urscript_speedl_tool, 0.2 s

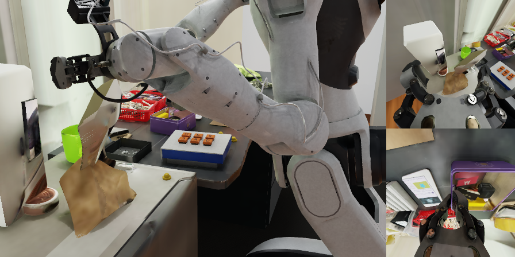R -47 485 1504, 1 100 0, -48 1 -88, 2. L -221 188 843, -67 25 70, 72 1 69, 120. Camera 543, 0 35 94, 100 1 0

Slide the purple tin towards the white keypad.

speedl(in_tool([0.022, 0.043, -0.001, -0.02, 0.00, 0.35]), a=5) # right
rq_move(255) # right
speedl(in_tool([0.000, 0.000, 0.000, 0.00, 0.00, 0.00]), a=5) # left
rq_move(0) # left
